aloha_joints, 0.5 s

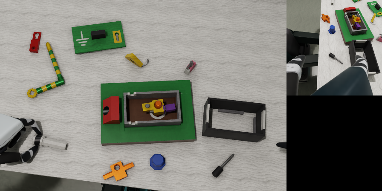R joints -119 -95 130 -29 43 4 5, 354 -258 228, 8 73 -68, 100 -3 8, 90, tips -3 32 200, 4 135 199, -12 80 139, -35 88 135, -57 99 133. L joints -64 76 -115 -8 -9 -12 38, 377 301 26, -4 -67 -74, 100 -8 1, 25, tips -15 84 185, -7 163 173, 5 111 123, 28 117 119, 51 127 115. Camera 196 -3 1006, 33 5 -94, 14 -99 0
[-1.120, 1.330, -2.002, -0.132, -0.160, -0.212, 0.659, 0.26, -0.015, 0.084, 0.185, -0.007, 0.163, 0.173, 0.005, 0.111, 0.123, 0.028, 0.117, 0.119, 0.051, 0.127, 0.115, -2.071, -1.655, 2.262, -0.508, 0.756, 0.069, 0.079, 0.94, -0.003, 0.032, 0.200, 0.004, 0.135, 0.199, -0.012, 0.080, 0.139, -0.035, 0.088, 0.135, -0.057, 0.099, 0.133]

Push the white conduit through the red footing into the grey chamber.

[-1.196, 1.387, -1.991, -0.210, -0.212, -0.177, 0.573, 0.00, -0.015, 0.084, 0.185, -0.007, 0.163, 0.173, 0.005, 0.111, 0.123, 0.028, 0.117, 0.119, 0.051, 0.127, 0.115, -2.071, -1.655, 2.262, -0.508, 0.756, 0.069, 0.079, 1.00, -0.003, 0.032, 0.200, 0.004, 0.135, 0.199, -0.012, 0.080, 0.138, -0.035, 0.088, 0.135, -0.057, 0.099, 0.133]
